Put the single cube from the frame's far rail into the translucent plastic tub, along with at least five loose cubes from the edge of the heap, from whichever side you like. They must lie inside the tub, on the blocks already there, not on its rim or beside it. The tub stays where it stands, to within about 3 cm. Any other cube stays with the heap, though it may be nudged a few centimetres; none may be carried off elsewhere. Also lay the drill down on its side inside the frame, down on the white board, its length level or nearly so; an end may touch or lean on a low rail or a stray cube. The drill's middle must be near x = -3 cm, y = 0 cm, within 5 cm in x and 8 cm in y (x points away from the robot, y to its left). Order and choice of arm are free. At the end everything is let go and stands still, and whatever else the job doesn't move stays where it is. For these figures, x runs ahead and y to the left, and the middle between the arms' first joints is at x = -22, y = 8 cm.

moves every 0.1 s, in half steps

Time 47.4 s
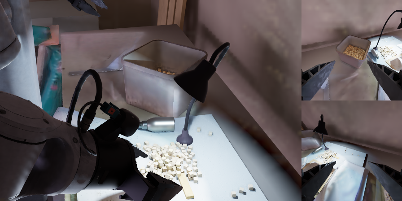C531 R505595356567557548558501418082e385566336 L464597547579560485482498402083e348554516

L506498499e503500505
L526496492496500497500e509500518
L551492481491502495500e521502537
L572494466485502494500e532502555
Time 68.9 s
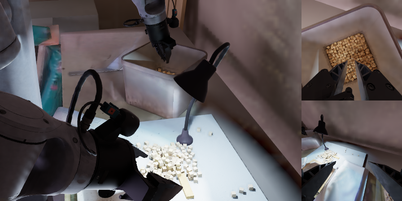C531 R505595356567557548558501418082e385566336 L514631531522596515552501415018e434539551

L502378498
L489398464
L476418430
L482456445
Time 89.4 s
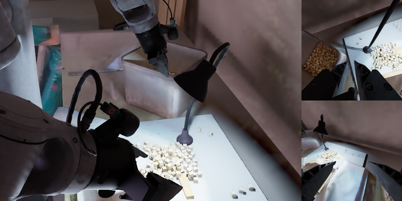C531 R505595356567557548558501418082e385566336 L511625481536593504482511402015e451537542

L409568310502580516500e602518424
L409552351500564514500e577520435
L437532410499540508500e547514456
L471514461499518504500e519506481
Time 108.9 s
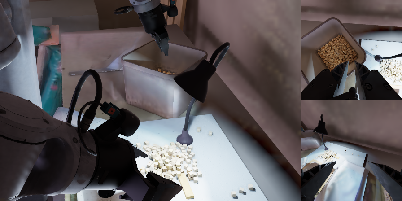C531 R505595356567557548558501418082e385566336 L511619501531595506520500402014e436539550

L380584207483594530500e636528440
L356566248479582529500e617540437
L387536335483554520500e574534454
L446514431493524509500e532518478
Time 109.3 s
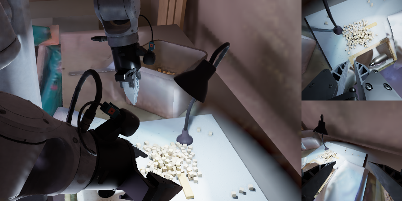C531 R505595356567557548558501418082e385566336 L489630459513598485474488404014e456544541

L488504484500506502500
L500500498
hold
hold
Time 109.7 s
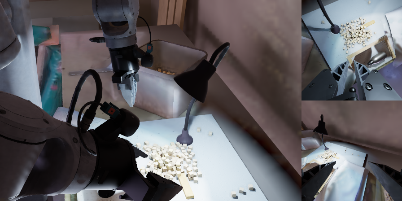C531 R505595356567557548558501418082e385566336 L488630458513598485472489405014e457546539

L507508495500502498500e507508495
L521530481505508495500e527528480
L534558461507514493500e551556455
L538578433507520491500e565582433
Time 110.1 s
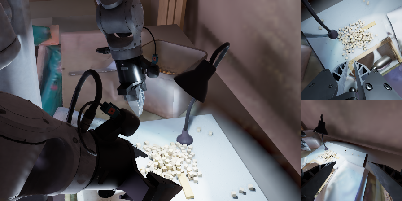C531 R505595356567557548558501418082e385566336 L494638453518598487465494406014e463553533

L534590408506522489500e561602416
L521590386504522488500e550614406
L506578382500518490500e532610406
L496558394497512493500e516590421
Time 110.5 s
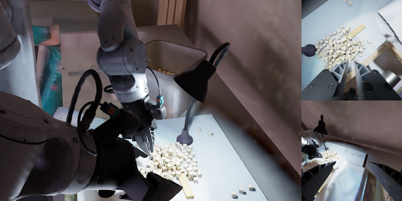C531 R505595356567557548558501418082e385566336 L500653433526596487453501412014e472572518

L492536432496508497500e506558448
L493516469e501524478
L497504493
hold
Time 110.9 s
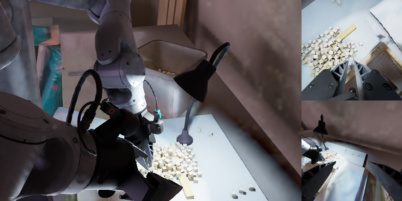C531 R505595356567557548558501418082e385566336 L499657427526595485451500413014e472578512

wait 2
L500508498500498500500
L500514498
L500518498
L500518498502498500500
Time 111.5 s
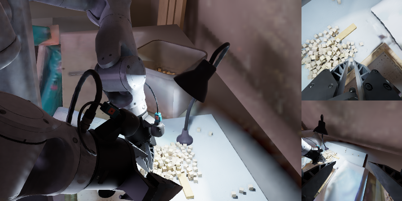C531 R505595356567557548558501418082e385566336 L499659426526595485452500412014e472579511

L502522498
L503524496
L504522499
L505520497
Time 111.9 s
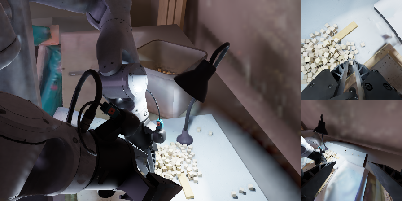C531 R505595356567557548558501418082e385566336 L501663426526595486452500412014e472580510

L502512498500500502486
L498506500500500502486
L498502500500500500493
L498502502500500500493
L498502502500500500493
L494476501
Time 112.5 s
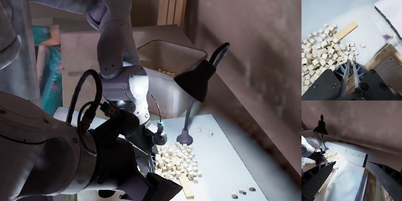C531 R505595356567557548558501418082e385566336 L501663425526595486452500412008e472581509

L492450501
L497432536500496500493
L495430576500494500493
L501432601502492500493
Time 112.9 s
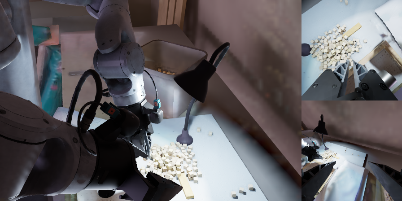C531 R505595356567557548558501418082e385566336 L498651435524596487455499411008e470574519

L507430600502492500493
L515430599500490498493
L519430600500490498493
L523430601502490500493e447434569
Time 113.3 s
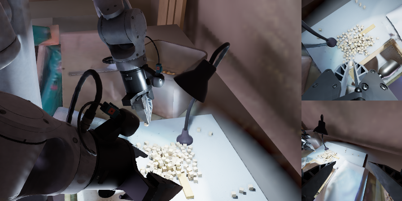C531 R505595356567557548558501418082e385566336 L499638454523597489460499409008e461564535

L530428599502490500493e444434560
L534430600502490498493
L536430598500490498493
L536430594500490498493
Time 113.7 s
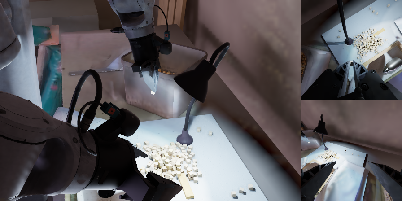C531 R505595356567557548558501418082e385566336 L504625473522597491464499407008e450554545

L540428597500488498493
L528456559500492498493
L517482523e491482505
Le500488498
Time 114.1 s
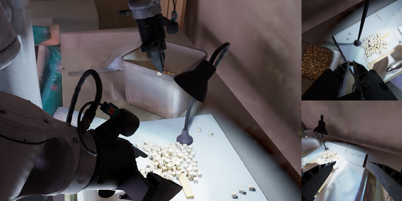C531 R505595356567557548558501418082e385566336 L508618482523597492468499405008e444550548

L502498502
hold
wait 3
L505500507500494500493e500496500
L514502526500480500493e496492501
